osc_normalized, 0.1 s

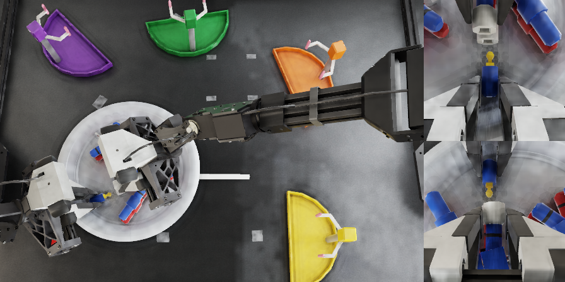R -13 157 40, -26 66 -70, 92 39 2, 18. L -40 209 20, 25 -59 -77, -92 -40 1, 13. Camera -160 2 802, 28 0 -96, 0 -100 0

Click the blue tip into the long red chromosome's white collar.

[0.003, 0.000, 0.002, -0.002, -0.002, -0.006, 1.00, 0.006, -0.008, 0.001, 0.000, 0.000, 0.000, 1.00]
